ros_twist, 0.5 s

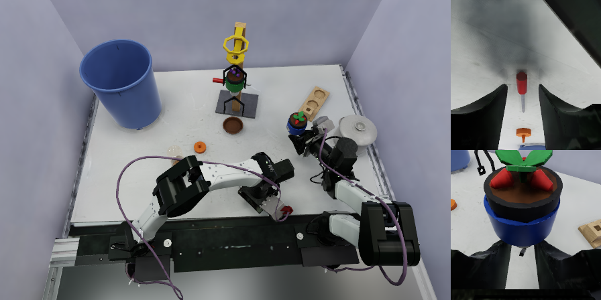R 318 -228 153, 85 53 -8, 53 -85 0, 31. L 160 -65 22, -3 -3 -100, -65 76 -1, 40. Camera -158 35 957, 47 -2 -88, -5 -100 0

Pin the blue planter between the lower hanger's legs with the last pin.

right_twist: {linear: {x: 0.000, y: 0.000, z: 0.001}, angular: {x: 0.00, y: 0.00, z: 0.00}}
right_gripper: {position: 0.000}
left_twist: {linear: {x: 0.000, y: 0.000, z: 0.000}, angular: {x: 0.00, y: 0.00, z: 0.00}}
left_gripper: {position: 0.040}
